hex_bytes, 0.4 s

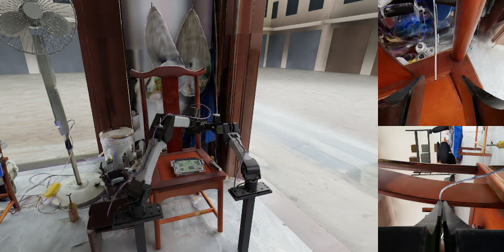R 32 534 1442, -100 1 10, 1 100 -2, 1. L 26 507 1293, 4 42 91, 100 0 -4, 43. Camera 1094, 0 34 94, 100 0 0

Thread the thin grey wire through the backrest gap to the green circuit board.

800800800800800800FFF8247FB8977FA7FF7F081C
